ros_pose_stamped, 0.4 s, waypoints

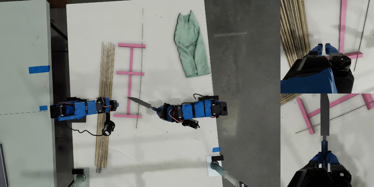R -10 -77 112, -1 28 -96, 89 -44 -14, 15. L 17 132 53, 3 -25 -97, -10 -96 25, 12. Camera 27 24 809, 6 -1 -100, -2 -100 1
right_pose: {position: {x: -0.0104, y: -0.0774, z: 0.1117}, orientation: {x: -0.845, y: -0.516, z: -0.069, w: 0.126}}
right_gripper: {position: 0.0146}
left_pose: {position: {x: 0.0166, y: 0.1324, z: 0.0525}, orientation: {x: 0.991, y: -0.048, z: 0.020, w: 0.125}}
left_gripper: {position: 0.0123}

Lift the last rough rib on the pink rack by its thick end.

right_pose: {position: {x: -0.0103, y: -0.0774, z: 0.1119}, orientation: {x: -0.844, y: -0.516, z: -0.069, w: 0.126}}
right_gripper: {position: 0.0000}
left_pose: {position: {x: -0.0904, y: 0.0285, z: 0.0482}, orientation: {x: 0.989, y: -0.063, z: -0.026, w: 0.132}}
left_gripper: {position: 0.0179}
